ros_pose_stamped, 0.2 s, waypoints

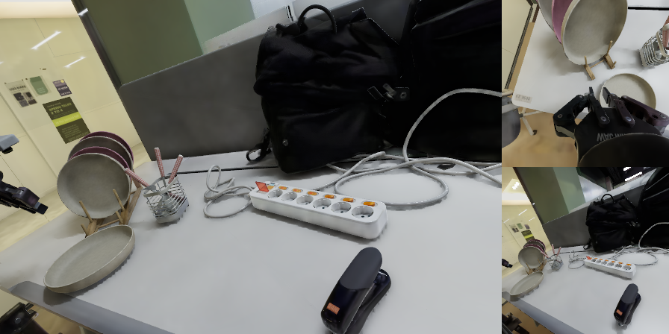R 358 486 166, 46 18 -87, 14 -98 -12, 29. Camera 104 -325 356, 78 49 -38, 41 -87 -29
pose: {position: {x: 0.3584, y: 0.4863, z: 0.1661}, orientation: {x: -0.966, y: -0.053, z: -0.241, w: 0.078}}
gripper: {position: 0.0288}

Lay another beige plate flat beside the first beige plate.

pose: {position: {x: 0.3770, y: 0.4948, z: 0.1901}, orientation: {x: -0.951, y: 0.002, z: -0.283, w: 0.129}}
gripper: {position: 0.0293}
